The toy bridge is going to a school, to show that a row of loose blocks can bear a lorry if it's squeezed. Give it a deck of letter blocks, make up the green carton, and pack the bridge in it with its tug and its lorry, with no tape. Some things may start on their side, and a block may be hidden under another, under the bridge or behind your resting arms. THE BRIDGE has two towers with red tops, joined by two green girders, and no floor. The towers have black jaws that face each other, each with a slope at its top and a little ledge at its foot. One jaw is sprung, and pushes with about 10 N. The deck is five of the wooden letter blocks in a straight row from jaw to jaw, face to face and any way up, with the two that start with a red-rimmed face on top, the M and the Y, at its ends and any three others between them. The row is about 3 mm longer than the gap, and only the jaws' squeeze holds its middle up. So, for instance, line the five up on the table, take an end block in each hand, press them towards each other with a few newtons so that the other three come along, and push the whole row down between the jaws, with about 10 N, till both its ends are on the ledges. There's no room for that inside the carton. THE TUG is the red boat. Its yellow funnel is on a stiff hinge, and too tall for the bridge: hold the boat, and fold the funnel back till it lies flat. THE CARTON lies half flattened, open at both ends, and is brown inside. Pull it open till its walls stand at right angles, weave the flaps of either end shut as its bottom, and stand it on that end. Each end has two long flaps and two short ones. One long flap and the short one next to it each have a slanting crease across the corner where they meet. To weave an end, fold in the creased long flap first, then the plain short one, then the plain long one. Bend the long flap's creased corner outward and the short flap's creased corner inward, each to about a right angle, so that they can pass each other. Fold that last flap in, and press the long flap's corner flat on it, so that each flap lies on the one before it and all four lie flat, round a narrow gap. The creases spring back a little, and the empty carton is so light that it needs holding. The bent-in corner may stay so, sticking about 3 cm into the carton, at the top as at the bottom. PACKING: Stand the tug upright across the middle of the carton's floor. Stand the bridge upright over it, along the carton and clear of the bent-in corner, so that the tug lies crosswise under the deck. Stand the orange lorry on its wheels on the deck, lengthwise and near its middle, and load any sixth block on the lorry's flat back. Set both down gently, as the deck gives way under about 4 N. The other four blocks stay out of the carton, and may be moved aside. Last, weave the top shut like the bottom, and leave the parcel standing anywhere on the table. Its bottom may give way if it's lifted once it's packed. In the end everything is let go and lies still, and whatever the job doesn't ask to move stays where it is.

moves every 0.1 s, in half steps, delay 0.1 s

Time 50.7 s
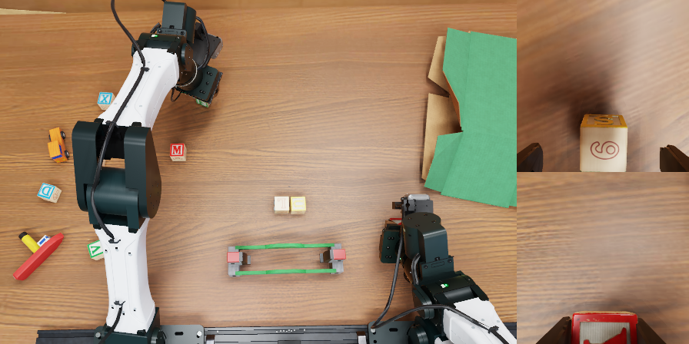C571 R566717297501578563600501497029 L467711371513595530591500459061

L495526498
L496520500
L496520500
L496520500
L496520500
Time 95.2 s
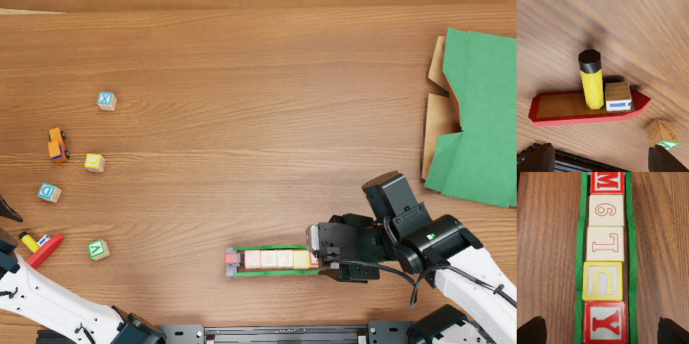C571 R524694278437578499499501600058 L380700292532592476569495572049

L496510487487498504500
L496512487488498503500
L497516486488500503500
L502522486491500500500
L505526488493500499500
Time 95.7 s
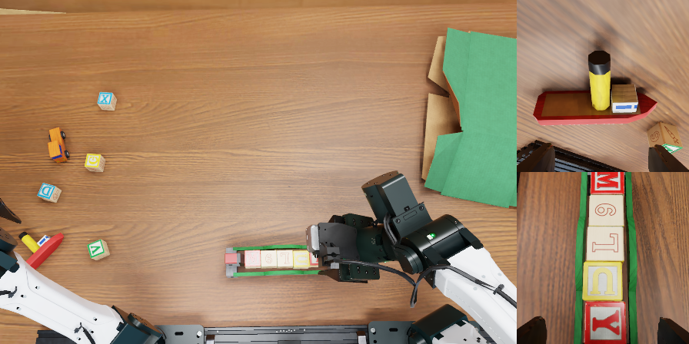C571 R524694278437578499499501600058 L380700291530592474568498573049

L508526489
L505522493497500499500
L499520498499500503500
L501518497
L506514495
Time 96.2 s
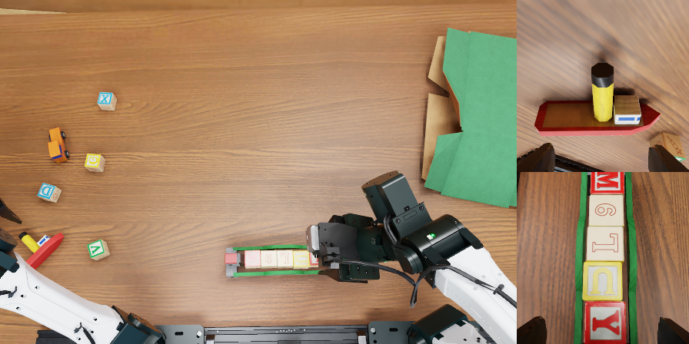C571 R524694278437578499499501600058 L379703291528593475568499574049

L507512492
L507512492
L508512494
L508512494
L506508495
L503504496
